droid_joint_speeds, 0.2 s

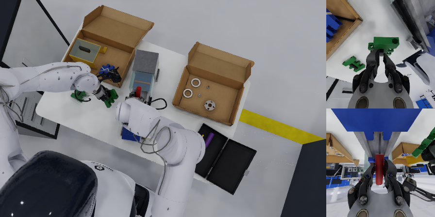R joints 18 -94 -45 -89 -99 -36 7, 469 48 146, 47 16 -87, -22 97 6, 23. L joints -22 -60 62 -91 -33 -7 -34, 429 199 100, 4 -24 -97, -60 -78 17, 10. Camera 174 -186 1321, 24 9 -97, 36 -93 1

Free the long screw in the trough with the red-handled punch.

[0.00, 0.00, 0.00, 0.00, 0.00, 0.00, 0.00, 0.93, 0.34, -0.59, -0.34, 0.58, -0.69, 0.87, -0.62, 1.00]
